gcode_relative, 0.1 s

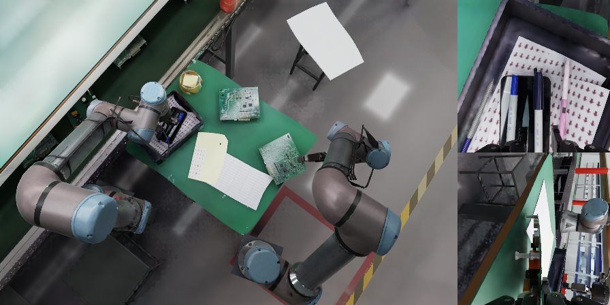R 424 -348 64, -36 88 -29, -22 22 95, 5. L 386 211 74, 0 4 -100, 9 99 4, 28. Camera 65 -165 1467, 20 7 -98, 34 -94 1

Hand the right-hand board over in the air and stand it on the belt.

T1 G91 G1 X0.3 Y0.1 Z1.9 A-0.1 B-0.2 C0.0 S0.2
